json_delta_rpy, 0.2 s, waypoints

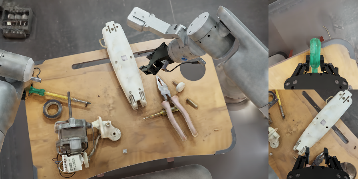R 462 -53 149, 21 43 -88, 76 -64 -13, 33. L 495 303 25, 11 14 -98, 91 -41 4, 22. Camera 145 47 991, 28 -6 -96, -19 -98 0

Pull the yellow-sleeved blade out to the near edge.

{"right": {"position": {"x": -11.7, "y": 30.0, "z": 4.2}, "rotation": {"roll": -0.8, "pitch": 3.6, "yaw": 6.5}, "grip": 0.46}, "left": {"position": {"x": 2.2, "y": -1.9, "z": 8.7}, "rotation": {"roll": -0.5, "pitch": 0.0, "yaw": 7.8}, "grip": 0.00}}
